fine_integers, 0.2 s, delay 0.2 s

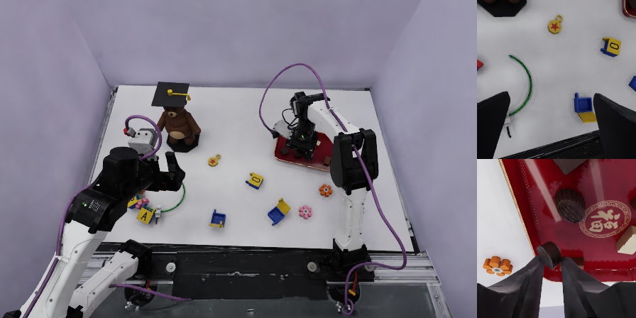R 383 -246 56, -3 -2 -100, 93 -36 -2, 17. L 208 205 251, 77 -32 -54, -22 -94 24, 87. Camera -172 12 949, 52 0 -86, -1 -100 0
38267,-24595,5620,-25906,-17729,561,1651,20798,20477,25072,25038,-1267,12825,8720

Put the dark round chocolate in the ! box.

29535,-14891,12793,-21567,-23006,-8,0,20808,20478,25097,25033,-1271,12836,8720
